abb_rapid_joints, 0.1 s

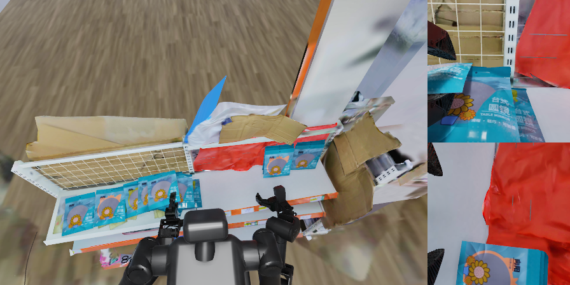R joints 19 -7 -27 -154 16 73 57, 372 -335 154, 78 21 -59, 25 -97 -2, 95. L joints 32 31 -28 -139 -83 40 -22, 385 185 113, 93 -4 -36, -36 -6 -93, 40. Camera -111 -39 1375, 56 -1 -83, -5 -100 -2
T_ROB_R: MoveAbsJ [19.5,-6.9,-27.3,-153.8,16.4,72.7,56.7], vmax, fine, tool0;
T_ROB_R: g_MoveTo 94.6;
T_ROB_L: MoveAbsJ [32.0,30.9,-27.9,-139.3,-83.2,39.9,-21.6], vmax, fine, tool0;
T_ROB_L: g_MoveTo 39.5;

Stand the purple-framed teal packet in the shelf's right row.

T_ROB_L: MoveAbsJ [36.0,30.7,-28.2,-133.3,-78.9,38.1,-1.1], vmax, fine, tool0;
T_ROB_L: g_MoveTo 8.9;
